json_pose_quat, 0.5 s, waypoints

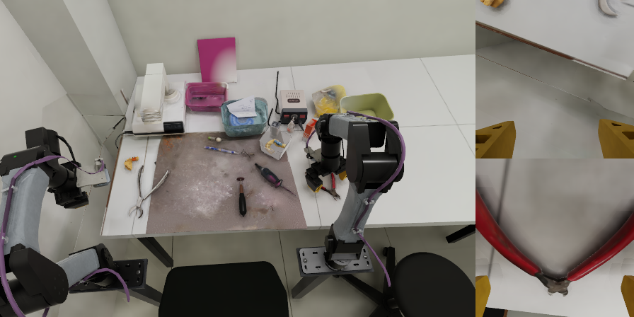R 245 -366 24, -29 -13 -95, 38 -93 1, 92. L 207 383 162, 24 6 -97, -93 -28 -25, 55. Camera -184 -47 891, 53 -2 -85, -6 -100 -2
{"right": {"position": [0.245, -0.366, 0.024], "rotation": [0.037, 0.968, 0.190, -0.159], "gripper": 0.092}, "left": {"position": [0.207, 0.383, 0.162], "rotation": [0.099, -0.797, 0.591, -0.079], "gripper": 0.055}}

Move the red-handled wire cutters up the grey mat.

{"right": {"position": [0.251, -0.365, 0.005], "rotation": [0.027, 0.963, 0.192, -0.185], "gripper": 0.093}, "left": {"rotation": [0.099, -0.796, 0.591, -0.079]}}
